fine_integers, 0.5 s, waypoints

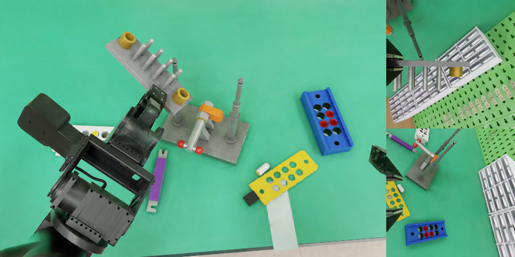R 403 -253 248, 68 40 -61, 20 -91 -37, 36. L 498 94 285, 89 -32 -32, 10 -55 83, 8. Camera 150 52 831, 47 -2 -88, -5 -100 0
40257,-25254,24831,-24904,-587,-10708,3590,49764,9360,28480,19477,7322,11350,813

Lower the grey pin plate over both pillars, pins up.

40258,-25240,24825,-24899,-594,-10715,3694,53429,-696,26775,13139,10859,10965,0
